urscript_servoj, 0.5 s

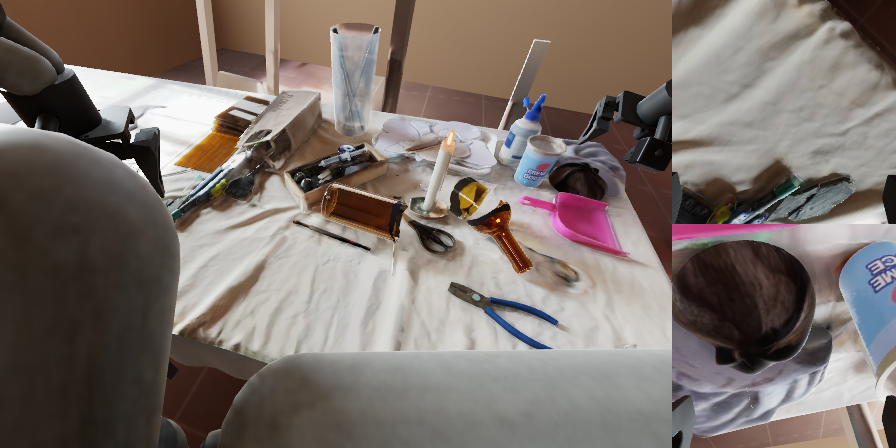R joints -78 45 -64 -32 -82 -63 5, 558 -463 118, 39 3 -92, 37 91 19, 84. L joints -45 114 -25 -125 5 -64 -75, 334 317 193, -1 -1 -100, -33 94 0, 89. Torso joints 480. Base. Camera 56 59 428, 70 -1 -72, -1 -100 0
servoj([-1.3654, 0.7906, -1.1209, -0.5667, -1.4342, -1.1039, 0.0850]) # right
rq_move(17) # right
servoj([-0.7806, 1.9903, -0.4436, -2.1860, 0.0928, -1.1124, -1.3051]) # left
rq_move(2) # left
set_torso([0.480])
set_base([0.000, 0.000, 0.0000])

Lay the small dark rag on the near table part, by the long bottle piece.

servoj([-1.1071, 0.7752, -0.4955, -0.6315, -1.9812, -1.1714, 0.1684]) # right
rq_move(18) # right
set_base([0.000, 0.000, -0.0004])
